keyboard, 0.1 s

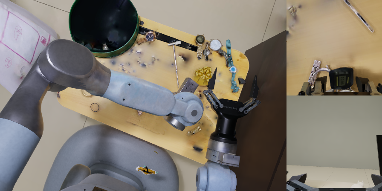R 251 706 96, 19 -3 98, 98 -1 -19, 103. L 62 1034 40, -21 97 14, 79 25 -56, 48. Camera 1056, 1 100 4, 100 -1 0

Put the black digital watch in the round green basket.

L> a1 f1 x1
